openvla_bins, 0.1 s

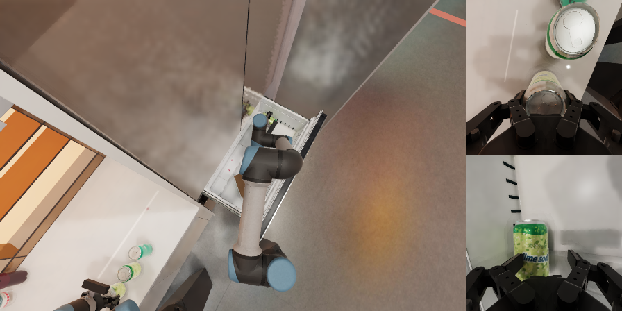R 208 -209 1491, 24 -8 97, -51 83 20, 77. L -517 582 952, 1 31 95, 96 25 -9, 63. Camera 1432, 0 -30 -95

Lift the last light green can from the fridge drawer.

127 129 124 128 128 128 231 128 128 128 128 128 128 145
